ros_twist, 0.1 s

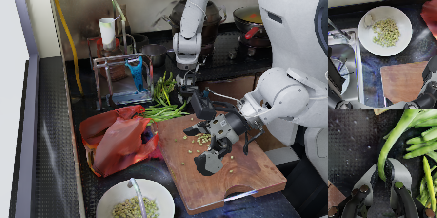R 275 -247 15, 5 13 -99, 93 -36 0, 11. L 458 251 218, 81 -10 -57, -13 -99 -1, 121. Camera 682 762 715, -25 -79 -56, -95 30 0

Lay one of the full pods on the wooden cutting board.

right_twist: {linear: {x: -0.078, y: -0.014, z: 0.175}, angular: {x: 0.00, y: 0.00, z: 0.00}}
right_gripper: {position: 0.006}
left_twist: {linear: {x: 0.000, y: 0.000, z: 0.000}, angular: {x: 0.00, y: 0.00, z: 0.00}}
left_gripper: {position: 0.121}
